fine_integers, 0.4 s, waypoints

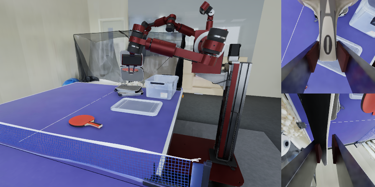R 701 -347 439, 50 28 -82, -8 96 28, 15. L 571 56 289, 20 -30 -93, -90 -43 -5, 30. Camera 89 1238 482, 31 -91 -29, -95 -32 0
70054,-34690,43913,-13,25841,3951,1504,57063,5602,28930,24866,-15906,5006,2992

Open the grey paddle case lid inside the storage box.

70227,-34588,46560,24,25789,4002,0,57074,5650,29719,24811,-15839,5094,0
